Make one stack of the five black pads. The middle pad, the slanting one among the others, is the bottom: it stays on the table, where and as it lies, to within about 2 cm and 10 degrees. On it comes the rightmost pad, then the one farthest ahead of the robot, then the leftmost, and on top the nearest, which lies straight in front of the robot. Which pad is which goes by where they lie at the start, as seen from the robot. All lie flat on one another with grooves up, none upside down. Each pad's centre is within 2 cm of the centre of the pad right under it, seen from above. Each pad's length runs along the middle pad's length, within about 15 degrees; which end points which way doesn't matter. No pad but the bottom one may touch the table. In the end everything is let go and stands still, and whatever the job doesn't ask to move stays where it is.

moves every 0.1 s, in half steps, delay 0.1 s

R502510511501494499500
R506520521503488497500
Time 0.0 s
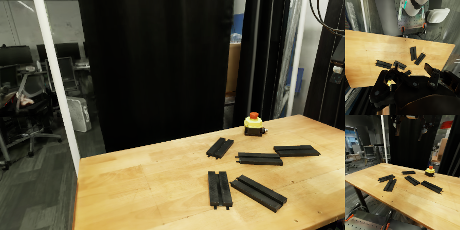C520 R607533383478598501412481457084e639472264

R513552556506472495500
R520580587509458492500
R527610611509446489500
R529626623509440486500
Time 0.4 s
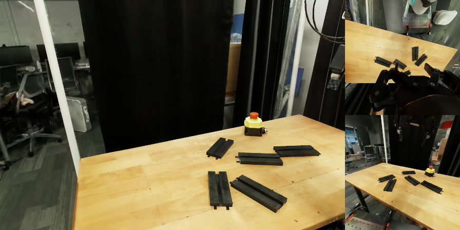C520 R608542391480598502420485442084e639469271

R530632630508438485500
R533632633508436482500
R537628637506436480500
R540626640506434480500
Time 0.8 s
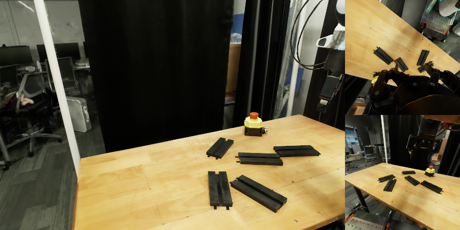C520 R612562407485599501441492419084e633464291

R538624645506434480500
R538626647505436482500
R539626649504436480500
R541630650505436479500
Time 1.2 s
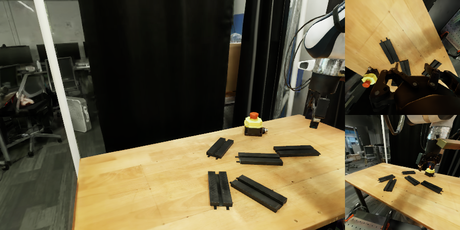C520 R615580424490599500470497405084e619464315

R538632642504440480500
R536634627502446482500
R530622597501462486500
R523608572502474490500
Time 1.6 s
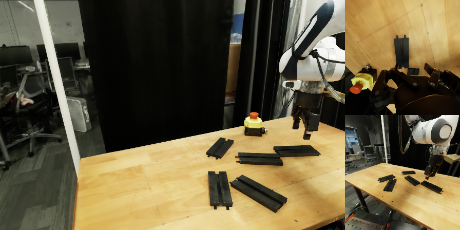C520 R619598439498600499496499400084e602471337

R515574549502486496500
R507546534503492500500
R504518528504496502500
R502502526506496503500
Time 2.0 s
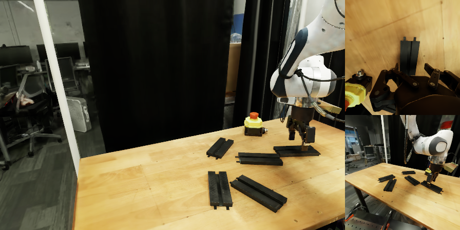C520 R621609442501600498501498400084e598478346

R501496521506498503500
R499496520
R498498518
R499498517
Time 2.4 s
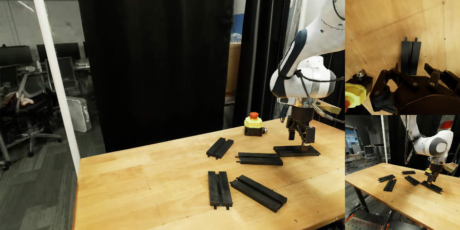C520 R621609443501600499502498400084e598479347

R499498514
R501500510
R500502506
hold
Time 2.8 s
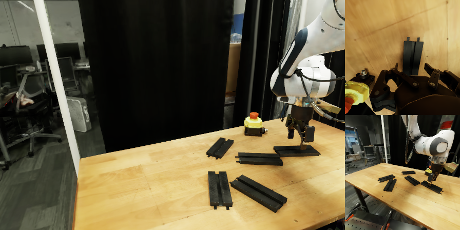C520 R621608445500600500502500400084e598479347

hold
hold
hold
hold
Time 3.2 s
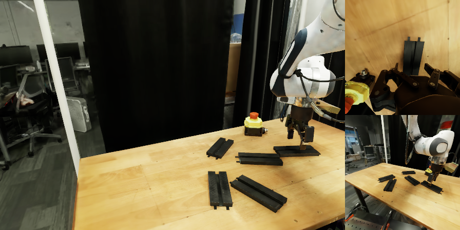C520 R621609445500600500502500400084e598479348

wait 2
R502516496
R502534490500504500500
R503542489
R503546486499504499500
R502532487
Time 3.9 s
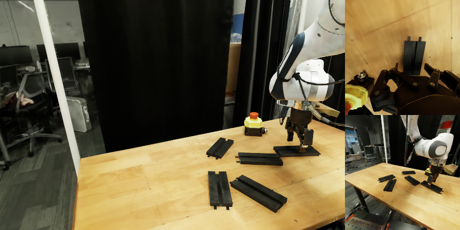C520 R621613445500600500500500400084e597481349

R500518489
R500504492
R499498493
R499496493
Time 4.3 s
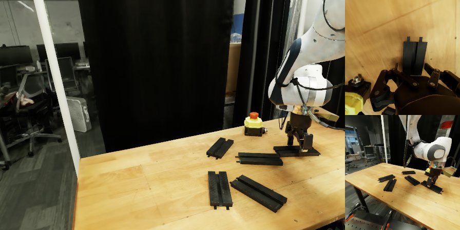C520 R621616444501600500500500400084e596482351

R499496493
R499496493501502501460
R499496493501502501460
R498496491501502501460
R496494493500500503460
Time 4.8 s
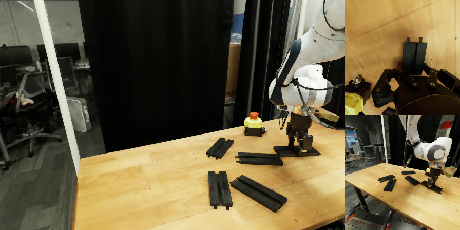C520 R622616444501600500500500400064e597482351

R496480493499500501460
R496466496499500501460
R497442497499500501460
R500422494
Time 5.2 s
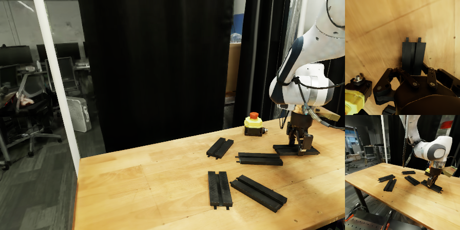C520 R621613444499600501500501400064e598480349

R482432487496502498490
R461450479496506498490
R408472462494510497490
R365490448495514494490
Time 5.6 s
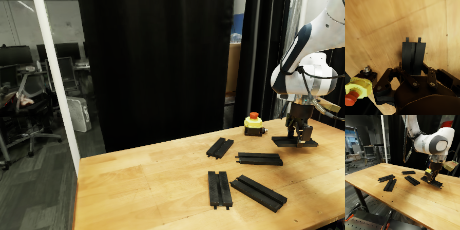C520 R616605444497600502498502400064e598476343

R335496439495516494490
R323498438497518494490
R349502449500516494490
R379508457500516494490
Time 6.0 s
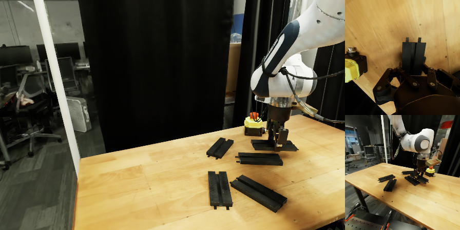C520 R588605435498600500491500400064e594474338

R432516473500512494490
R472524488500508494490
R501522499500506494490
R511520506500504494490
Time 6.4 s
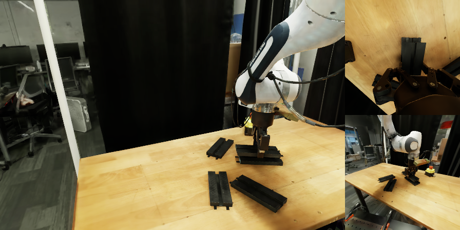C520 R578607431498600500488499401064e591473335

R511516509500504494490
R508514512500504494490
R505512512500504494490
R505512512500504494490
R505510512502504496490
R505510512502504496490
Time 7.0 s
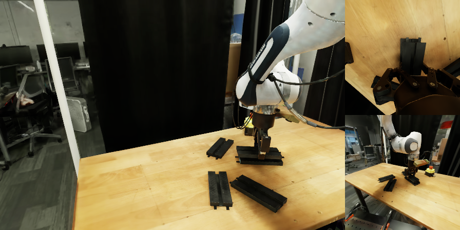C520 R578608430498600500487499401064e591473335

R505510512
R504508510
R501504510
R500498508
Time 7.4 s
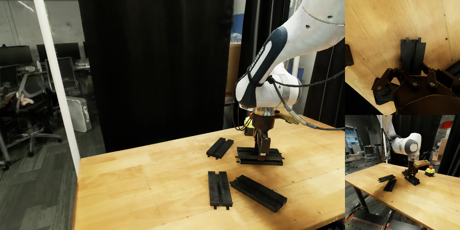C520 R579610431499600500486500401064e590474336

R500496506
R500496503
hold
hold
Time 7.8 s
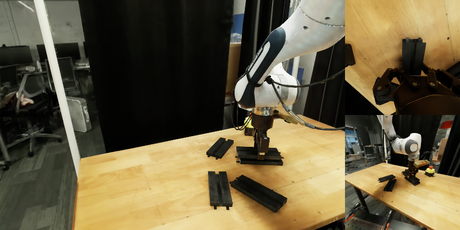C520 R579610432500600501486501401064e589475337

R502500496
R502500496
R502500496
R502500496
R502500496
R502500496
R502500496
R501510499
R503520503500500500490
R503524503
R501524504
R498520507
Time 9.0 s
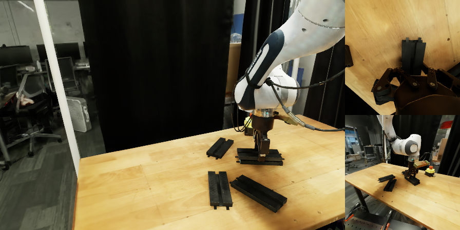C520 R580612431501600499486499401064e588475337

R494514511
R493510510504500504520
R494508508504500504520
R494504508503500503520
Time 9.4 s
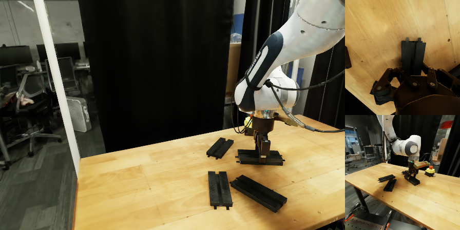C520 R580612431501600499486499401070e588475338

R494502505503500503514
R494486505503500503506
R496472504
R484458512503488503500
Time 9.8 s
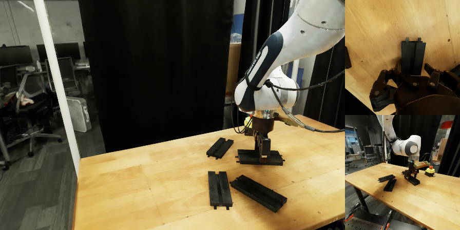C520 R580612431501600499486500401084e588475338

R474444519500478503500
R448452535500452503500
R426466552498428504500
R408484566498412504500
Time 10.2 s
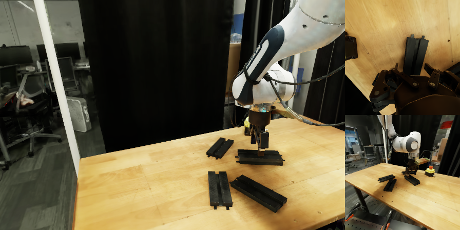C520 R575605436501600500504500400084e588476338

R405498577499404501500
R407510585499400501500
R407514588497398500500
R410520588497402500500
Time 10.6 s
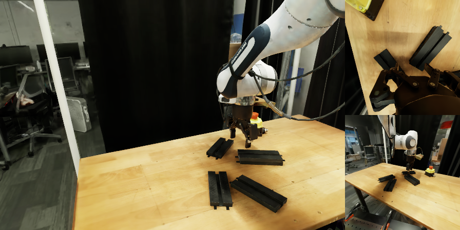C520 R560604445500600500550500414084e585480343

R412522587499406501500
R431530572499426501500
R448536556499446501500
R469532537499468501500
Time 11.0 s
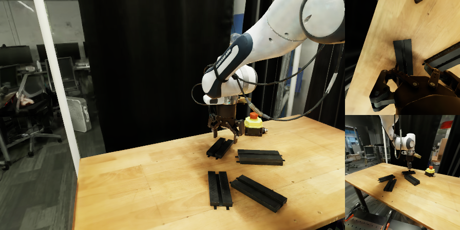C520 R550607454501600500579499439084e582488351

R481524523497480503500
R487512515498488504500
R490502509498492504500
R490498507498494504500
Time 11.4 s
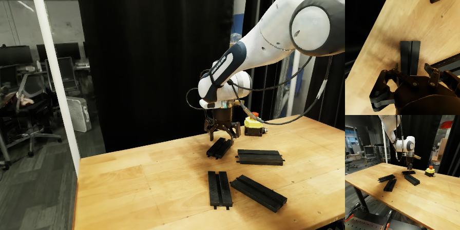C520 R549610456502600500583498444084e581492354

R490498507498494504500
R490498504498494504500
R493500504498494504500
R494502503
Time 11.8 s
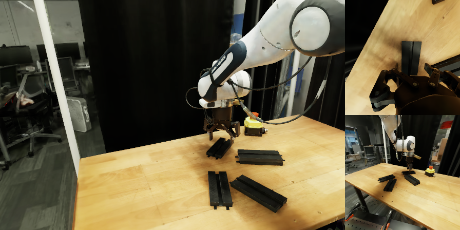C520 R548610457501600500584499446084e581492354

R496502501
R496502501
R496502498
hold
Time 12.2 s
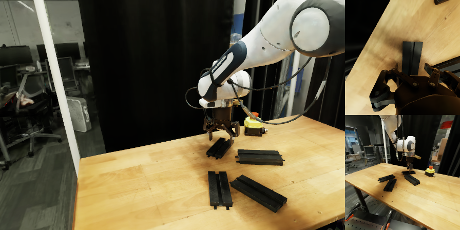C520 R548610457500600500585499447084e581493355

hold
hold
hold
hold
hold
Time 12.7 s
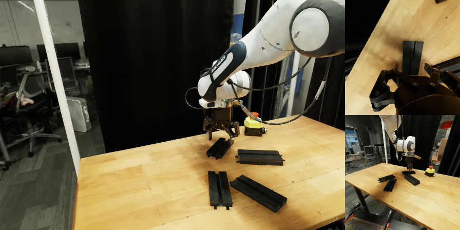C520 R547610457500600499585500447084e581493355

hold
R502512496
R500526492500502500500
R499534490
R499536490
R499526496
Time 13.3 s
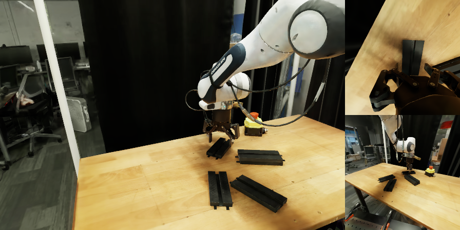C520 R547613456500600498584499446084e581494355

R499516499
R500508500
R499502501
hold
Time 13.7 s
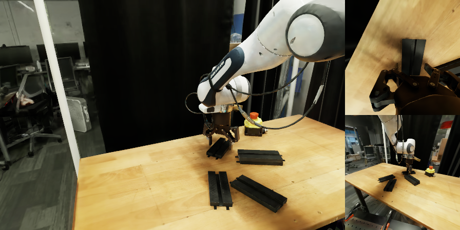C520 R547615455500600497584498446084e580495356

hold
R499502499504502502460
R502502496503502500460
R500498494501502499460
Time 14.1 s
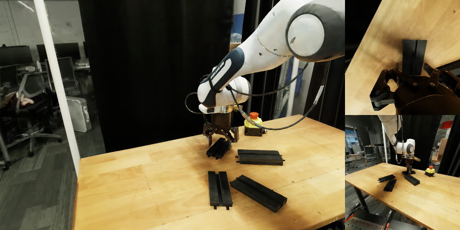C520 R547616456500600499584500446073e580495356

R500496494500502500460
R500478494500502500460
R502464496500502500460
R502430496500502500460
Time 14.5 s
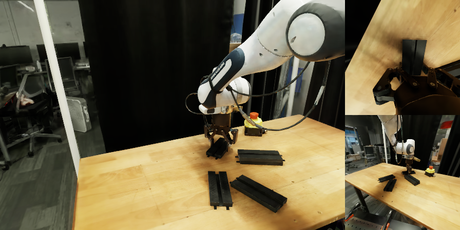C520 R547615456499600500584501446064e581494355

R502404496
R510410488497506497490
R519426482497512494490
R547456465497536494490
